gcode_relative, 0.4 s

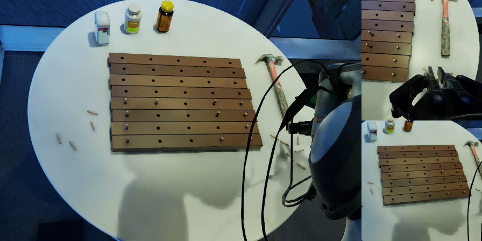R 533 -335 87, 49 8 -87, 12 -99 -3, 18. Camera 105 192 850, 48 -22 -85, -6 -98 21

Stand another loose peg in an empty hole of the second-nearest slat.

G91 G1 X-11.9 Y-29.3 Z-20.0 A0.3 B-8.0 C-9.4 S17.9
